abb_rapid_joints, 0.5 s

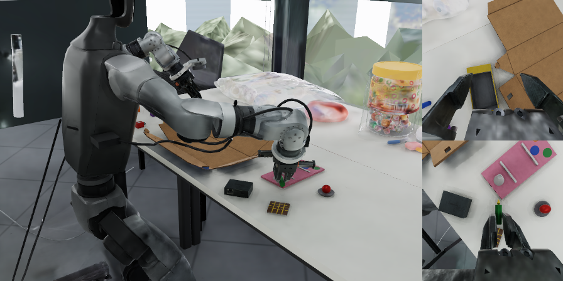R joints -24 -75 12 29 18 9 76, 256 -332 45, 26 39 -88, 83 -56 -1, 11. L joints -55 56 -17 -1 -70 79 3, 356 157 97, 52 -30 -80, -47 -88 3, 84. Camera -351 -951 479, 52 77 -37, 83 -56 -1
T_ROB_R: MoveAbsJ [-23.9,-75.0,12.2,28.7,17.8,9.1,76.5], vmax, fine, tool0;
T_ROB_R: g_MoveTo 10.6;
T_ROB_L: MoveAbsJ [-54.6,56.5,-17.0,-1.4,-70.1,78.6,2.6], vmax, fine, tool0;
T_ROB_L: g_MoveTo 84.2;

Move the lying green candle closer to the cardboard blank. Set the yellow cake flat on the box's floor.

T_ROB_R: MoveAbsJ [-29.8,-69.9,16.6,38.6,10.9,-10.3,82.6], vmax, fine, tool0;
T_ROB_R: g_MoveTo 0.0;
T_ROB_L: MoveAbsJ [-72.6,48.5,-32.9,29.1,-61.9,85.7,-1.0], vmax, fine, tool0;
T_ROB_L: g_MoveTo 85.2;
